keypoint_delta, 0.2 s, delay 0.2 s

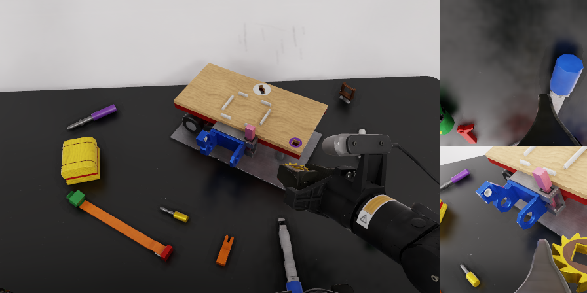R 99 442 301, -48 44 76, 86 40 31, 43. L 95 499 135, 1 89 45, -99 6 -9, 42. Camera 567, -2 78 62, 100 3 0

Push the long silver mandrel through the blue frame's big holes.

R500500500537518513463483486 L501502501495493509487500504
